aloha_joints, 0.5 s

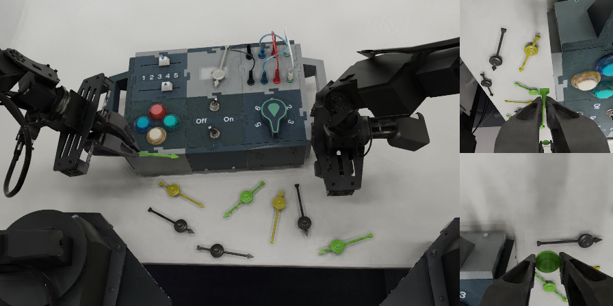R joints 49 4 48 2 36 137, 166 -81 95, 0 5 -100, -100 -4 0, 20. L joints 7 -12 61 -35 54 -53, 179 216 130, -5 -46 -88, 99 -11 0, 2. Camera -105 6 706, 44 9 -90, 3 -100 -8
[0.128, -0.216, 1.067, -0.608, 0.942, -0.923, 0.04, 0.858, 0.065, 0.840, 0.027, 0.635, 2.384, 0.29]

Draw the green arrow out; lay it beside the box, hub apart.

[0.357, -0.154, 0.942, -0.500, 1.056, -0.830, 0.00, 0.651, 0.071, 0.890, 0.036, 0.597, 1.969, 0.24]
